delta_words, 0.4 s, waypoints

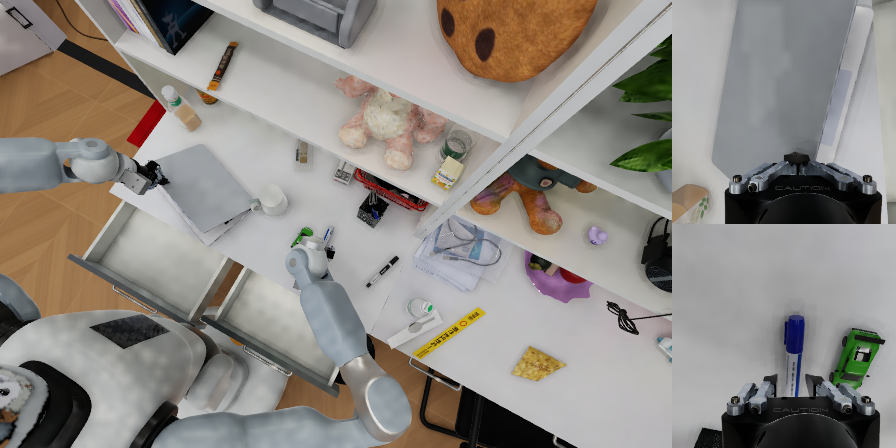R -33 1133 208, 12 94 32, -94 0 35, 33. L -516 1054 391, 11 97 20, -55 23 -80, 0. Camera 1167, 0 97 24, 100 0 0

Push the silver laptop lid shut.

R down 9 away 2 tipaway 0 open 1 L left 17 down 51 near 19 tipnear 1 tipleft 1
